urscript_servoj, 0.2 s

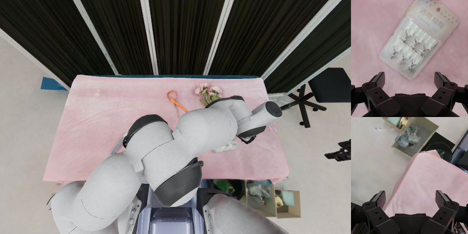R joints -29 -9 -26 -131 -5 123 49, 281 -655 275, 0 0 -100, -56 83 0, 85. L joints -45 47 -15 -85 13 129 111, 386 -346 65, -2 1 -100, 65 76 0, 85. Camera 144 4 849, 39 1 -92, 6 -100 1
servoj([-0.4992, -0.1523, -0.4469, -2.2917, -0.0804, 2.1518, 0.8595]) # right
rq_move(0) # right
servoj([-0.7770, 0.8175, -0.2685, -1.4868, 0.2344, 2.2489, 1.9396]) # left
rq_move(0) # left

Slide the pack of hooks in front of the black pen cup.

servoj([-0.8032, 0.8600, -0.2553, -1.4215, 0.2522, 2.2550, 1.9138]) # left
